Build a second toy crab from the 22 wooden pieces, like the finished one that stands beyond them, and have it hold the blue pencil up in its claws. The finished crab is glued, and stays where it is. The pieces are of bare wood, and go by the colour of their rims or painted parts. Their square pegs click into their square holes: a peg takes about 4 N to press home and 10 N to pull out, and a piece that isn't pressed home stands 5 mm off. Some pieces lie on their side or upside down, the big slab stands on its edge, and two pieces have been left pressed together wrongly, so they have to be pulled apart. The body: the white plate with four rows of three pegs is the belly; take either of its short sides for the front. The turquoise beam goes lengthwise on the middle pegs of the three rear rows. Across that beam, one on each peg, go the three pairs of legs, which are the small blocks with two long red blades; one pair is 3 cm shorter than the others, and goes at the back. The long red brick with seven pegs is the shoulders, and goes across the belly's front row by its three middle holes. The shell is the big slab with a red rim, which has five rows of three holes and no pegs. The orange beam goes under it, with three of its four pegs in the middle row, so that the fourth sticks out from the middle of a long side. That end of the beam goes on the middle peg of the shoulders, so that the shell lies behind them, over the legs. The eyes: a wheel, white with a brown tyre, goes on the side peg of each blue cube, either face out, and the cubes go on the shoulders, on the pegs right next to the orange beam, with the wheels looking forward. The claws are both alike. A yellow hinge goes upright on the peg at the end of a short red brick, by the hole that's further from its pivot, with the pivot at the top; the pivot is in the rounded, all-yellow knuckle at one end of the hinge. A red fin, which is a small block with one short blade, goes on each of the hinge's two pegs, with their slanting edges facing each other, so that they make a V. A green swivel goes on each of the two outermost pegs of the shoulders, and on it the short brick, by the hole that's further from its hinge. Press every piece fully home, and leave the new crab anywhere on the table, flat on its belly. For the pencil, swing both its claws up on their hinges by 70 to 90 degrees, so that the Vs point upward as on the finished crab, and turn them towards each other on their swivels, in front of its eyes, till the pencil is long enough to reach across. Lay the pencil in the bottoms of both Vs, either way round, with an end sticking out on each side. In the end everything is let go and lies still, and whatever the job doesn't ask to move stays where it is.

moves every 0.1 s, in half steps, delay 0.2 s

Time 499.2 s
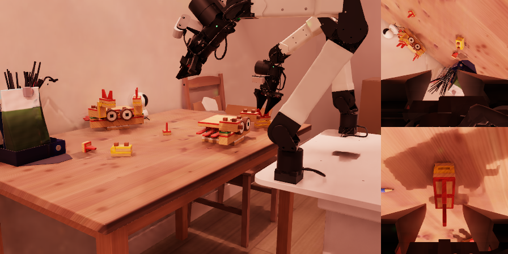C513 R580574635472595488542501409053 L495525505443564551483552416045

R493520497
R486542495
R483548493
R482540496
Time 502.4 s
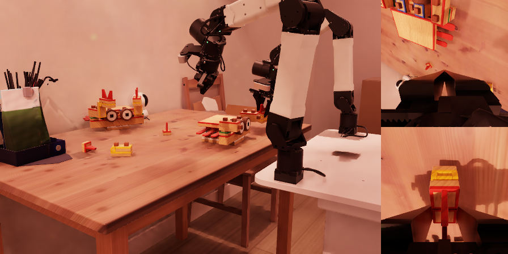C513 R577575627477597504570520431031 L512543540481584550470544415000

R498494494512484503490 L520524535491508491500
R498494494512484503490 L520522535490508493500
R500492490516482501490 L522526548486512491500
R499492486518478502490 L531536557483516487500
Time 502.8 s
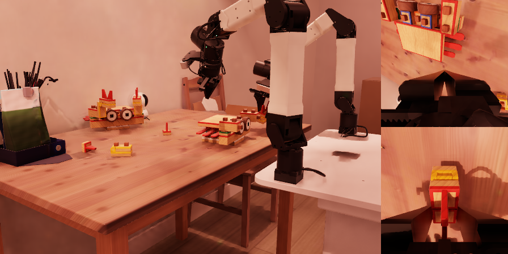C513 R577575625476597510578525442031 L516548550490588546466540415000

R498494494513486501490 L521526532489510491500
R498494494514486502490 L521524532490510493500
R499492491517482503490 L526528546487514492500
R499492488517480503490 L530536552484516492500
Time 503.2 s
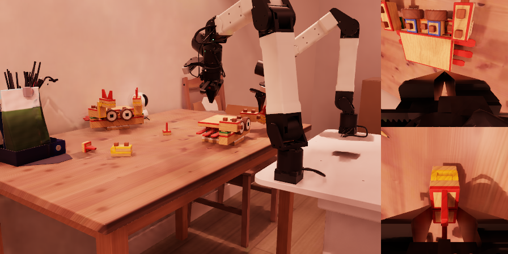C513 R578575623475596515583529453031 L520553558498592540461536415000

R498492494511486502490 L525528531487512492500
R496494495511490502490 L519522523488508494500
R496494495511490502490 L516520523489508495500
R498494494510490503490 L515522521489508495500
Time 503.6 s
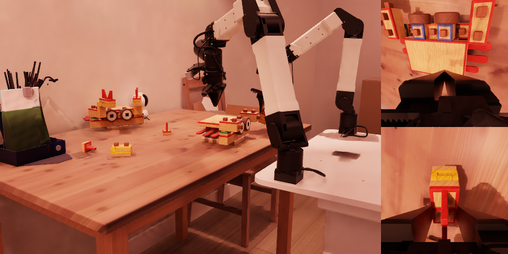C513 R578574620473594520588532465031 L524557568505594533456532416000

R498492497510492503490 L513518515490508497500
R496492498507492503490 L511516512490506497500
R497494500507494503490 L510514510490504497500
R497494500507494503490 L510514507493504497500
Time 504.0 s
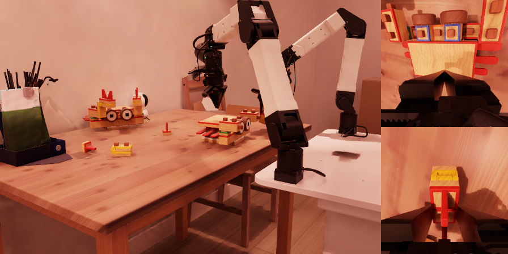C513 R578574619472593523589534471031 L526559572508595529453529417000

R497494500504494502490 L509514506493504497500
R497492500504496502490 L507514507493504497500
R498494497504496502490 L509514506493504497500
R497494500 L507512500493504497500
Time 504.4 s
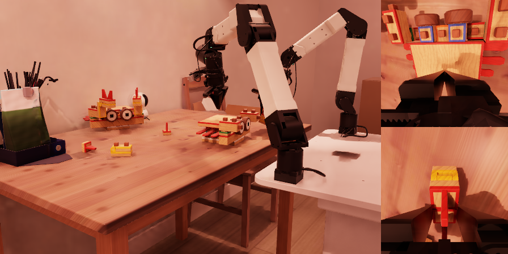C513 R577574619471593524590535475031 L527561574509596527451528417000

R497494502 L505508496
R497494502 L504508495
R497494502 L502508496
R497494502 L502508496
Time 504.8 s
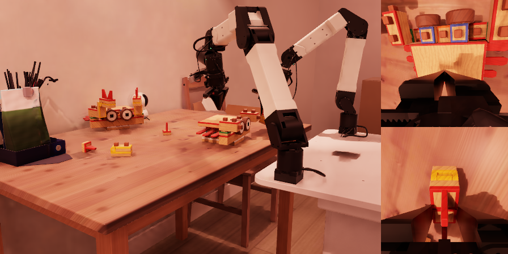C513 R578574618471593525591535476031 L528561575510596525450527418000

R497496502 L502508496
L502506496
hold
hold
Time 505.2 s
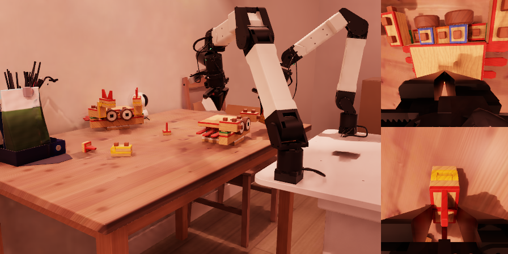C513 R577573618470592525591535477031 L528562575511596524450526417000

hold
R500498490511488502490 L507526513497502500500
R502496479521476502490 L512548526494506499500
R503498473527470500490 L510544520496504498500
R504498475527470500490 L501522509
R504498475528470502490 L498510501501500502500
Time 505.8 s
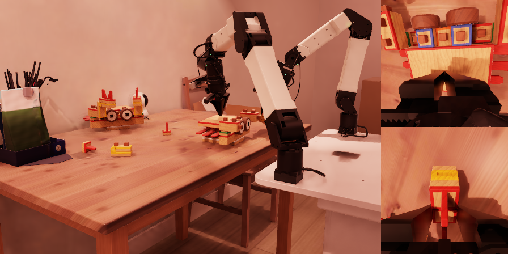C513 R577572616467589530592538489031 L530568577513597520448524418000

R503498473528470502490 L498514497497500502500
R501498474530470503490 L496514495496500501500
R501498474530472503490 L496520491493500500500
R501496474531472502490 L496524488491500501500
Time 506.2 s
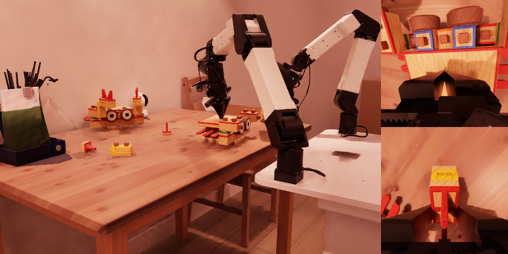C513 R577572610459583537591538515031 L531570577513597520448524418000

R501496474532472504490 L497530485490498500500
R503496473531472505490 L497528485491498501500
R502494472531474505490 L497526485491498501500
R502494472532474507490 L494528485490498503500
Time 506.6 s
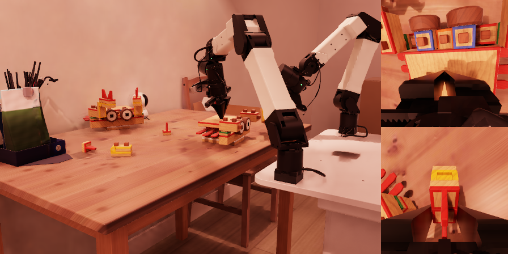C513 R577571604449575543585535540031 L531570577514597520448525418000

R502494472533474508490 L493526487490498503500
R502494472533476508490 L493526487490498503500
R501492470533476508490 L492528486490498503500
R502492469533476508490 L494528485491498504500
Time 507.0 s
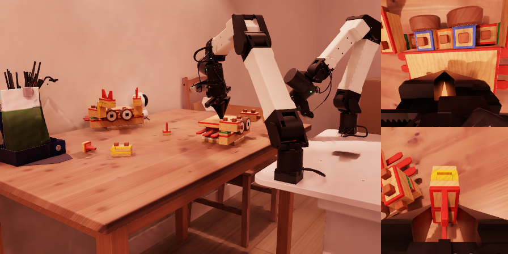C513 R577570597438564546574528561031 L531570577514597520448525418000

R502492469534478510490 L495526486491498504500
R502492469534478513490 L492528486490498503500
R502490469534478513490 L492528486490498503500
R502490482521488509490 L493528487491498504500
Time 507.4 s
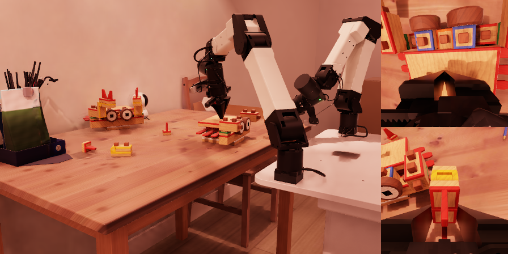C513 R578569589427551546561517578031 L531570577514597520448525418000

R498490484521490509490 L495526486491498504500
R500494483525488511490 L494526485490498503500
R499494486521490509490 L494528485490498503500
R492492496513494508490 L493528487490498503500
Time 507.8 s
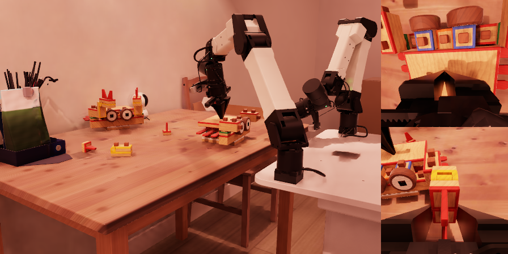C513 R578568583419538544549505587031 L531570577514597520448525418000

R487494502509498506490 L493526487491498504500
R485496506508500504490 L494526485491498504500
R485496506507500503490 L494528485490498503500
R486496505506498501490 L492528486490498503500
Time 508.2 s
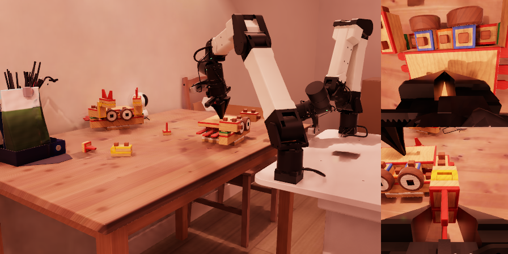C513 R576567582416533543546502589031 L531570577514597520448525418000

R487498502 L493526487491498504500
R493498500 L493526487491498504500
L492528486490498503500
L494528485490498503500
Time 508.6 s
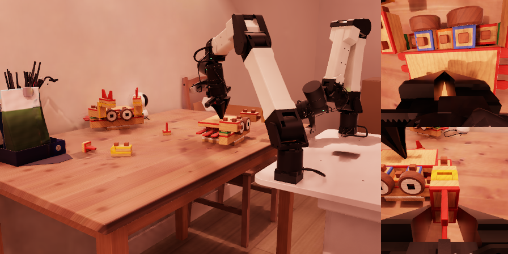C513 R573567582415532543545500589031 L531570577514597520448525418000

L494526485491498504500
R502502503 L494528485491498504500
L492528486490498503500
L493526487490498503500
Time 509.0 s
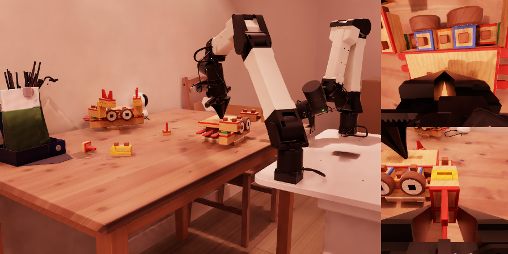C513 R573567582415531543545500589031 L531570577514597521448525418000

L493526487490498503500
L494528485490498503500
L494528485491498504500
L494528485491498504500
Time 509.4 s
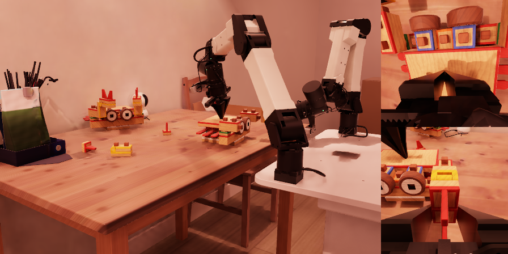C513 R573567582415532543545500589031 L531570577514597520448525418000

L492526486490498503500
L492526486490498503500
L493526487491498504500
L493528487491498504500
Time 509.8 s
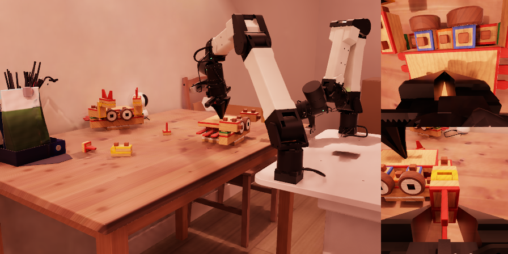C513 R573567582415531543546500589031 L531570577514597520448525418000

L494528485490498503500
R498500501 L494528485490498503500
R496500501 L494526485490498503500
R494500502 L493526487491498504500
R491500501 L493528487491498504500
R492500499 L492528486491498504500
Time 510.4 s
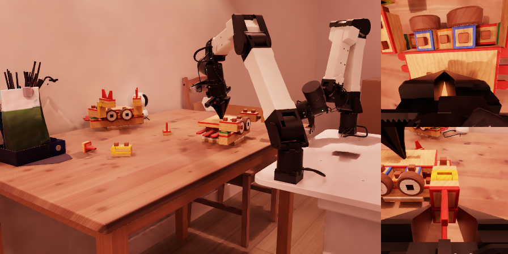C513 R573567583416531544546499589031 L531570577514597520448525418000

R493500497 L494528485490498503500
R493500497 L494528485490498503500
R493500497 L494526485490498503500
R493500497 L493526487490498503500
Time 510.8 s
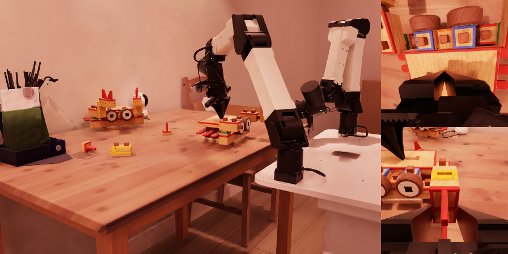C513 R572567584416531544546499589031 L531570577514597520448525418000

R493500497 L493528487491498504500
R493500497 L492528486491498504500
R493500500 L494528485490498503500
R494500502 L494528485490498503500
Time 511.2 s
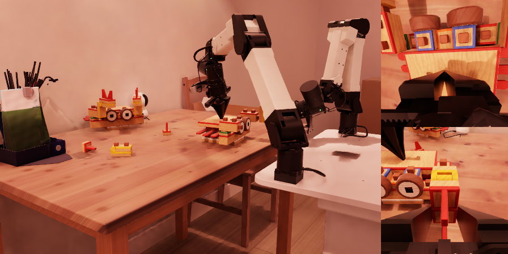C513 R572567584416531544546499589031 L531570577514597520448525418000

R496498501 L494526485490498503500
L493526487491498504500
L495528486490498503500
L494528485490498503500
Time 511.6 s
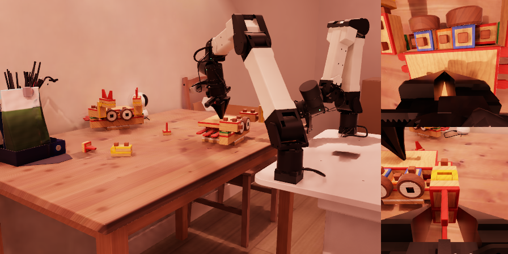C513 R571567584415531543545499589031 L531570577514597520448525418000

L494526485491498504500
L495526486491498504500
L492528486490498503500
L492528486490498503500
L494526485490498503500
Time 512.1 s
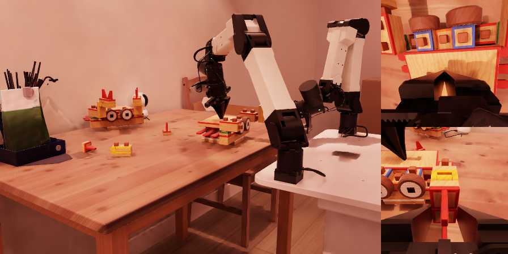C513 R571567584416532543545499589031 L531570578514597521448525418000

L495526486490498503500
L495528486490498503500
L494526485490498503500
R503500498 L494526485491498504500
R508500497 L494526485491498504500
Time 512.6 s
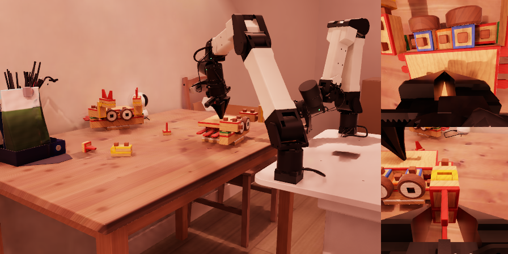C513 R571567584416532543545499589031 L531570578514597520448525418000

R509502496 L495526486490498503500
R511506492 L494528485490498503500
R508508494 L494528485490498503500
R506506498 L494526485490498503500
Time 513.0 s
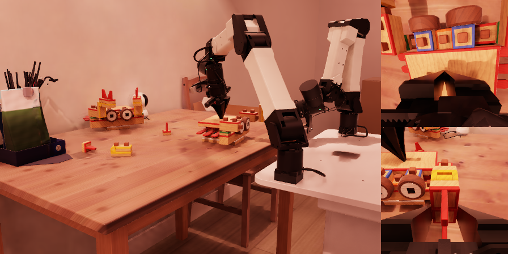C513 R572567583416531544546500589031 L531570578514597521448525418000

R503504498 L494526485490498503500
R503504498 L494526485490498503500
R503504498 L494528485490498503500
R503504498 L495528486490498503500
R503502498 L494526485490498503500
L494526485490498503500
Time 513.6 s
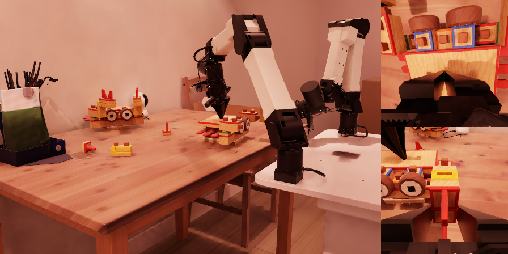C513 R572567583416531544546499589031 L531570578514597521448525418000

L494528485490498503500
L494528485490498503500
L494526485490498503500
L494526485490498503500
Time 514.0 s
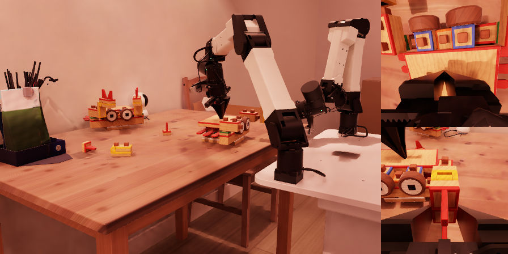C513 R572567583416531543546499589031 L531570578514597520448525418000

L494526485490498503500
R495500496501506502490 L494528485490498503500
R491500494501514502490 L494528485490498503500
R489500495500516500490 L494526485491498504500
R496502501500510500490 L495526486491498504500
R498504504 L494528485490498503500
R498502504 L494528485490498503500
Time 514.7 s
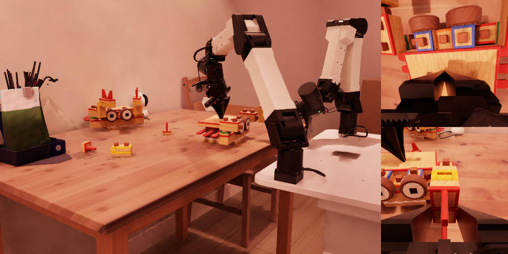C513 R571567582419531550552499585031 L531570578514597521448525418000

R495500504 L494526485490498503500
R495500504 L494526485490498503500
R494500502 L494528485490498503500
R494502502 L494528485490498503500
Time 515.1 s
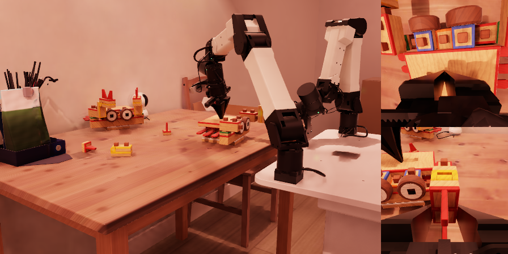C513 R570567582419530550553500585031 L531570578514597521448525418000

R494502502 L494526485490498503500
R496502501 L495526486490498503500
L494528485490498503500
L494528485490498503500
